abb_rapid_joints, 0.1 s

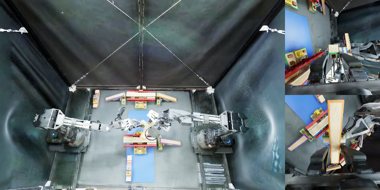R joints -8 -9 10 3 64 -65, 42 -68 257, 1 42 -91, 54 76 35, 31. L joints -1 -7 38 -79 -19 -11, 56 0 212, 29 -86 -43, 0 -45 89, 31. Camera -248 -11 1233, 45 0 -89, 1 -100 1
T_ROB_R: MoveAbsJ [-7.9,-9.1,10.1,3.4,63.7,-64.6], vmax, fine, tool0;
T_ROB_R: g_MoveTo 31.1;
T_ROB_L: MoveAbsJ [-0.9,-6.6,37.5,-79.3,-19.0,-11.3], vmax, fine, tool0;
T_ROB_L: g_MoveTo 31.2;

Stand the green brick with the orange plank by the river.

T_ROB_R: MoveAbsJ [-8.3,-8.5,12.0,4.6,61.0,-65.4], vmax, fine, tool0;
T_ROB_R: g_MoveTo 0.0;
T_ROB_L: MoveAbsJ [-1.1,-7.0,36.2,-81.3,-19.7,-9.6], vmax, fine, tool0;
T_ROB_L: g_MoveTo 0.0;
